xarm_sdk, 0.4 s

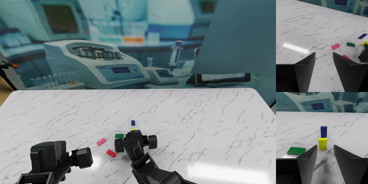R 461 11 35, 90 11 -43, 12 -99 -2, 35. L 334 248 128, 72 5 -69, 17 -98 10, 38. Camera 110 -18 704, 69 2 -72, 0 -100 -2
right.set_servo_cartesian([461.3, 10.9, 35.2, -177.4, -64.8, 4.3])
right.set_gripper_position(349)
left.set_servo_cartesian([334.1, 248.0, 127.7, 171.5, -45.7, 15.8])
left.set_gripper_position(374)

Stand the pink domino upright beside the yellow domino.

right.set_servo_cartesian([413.8, -61.7, 96.4, -181.8, -60.3, 9.3])
left.set_servo_cartesian([367.8, 226.8, 112.3, 148.0, -20.2, 52.9])
left.set_gripper_position(361)
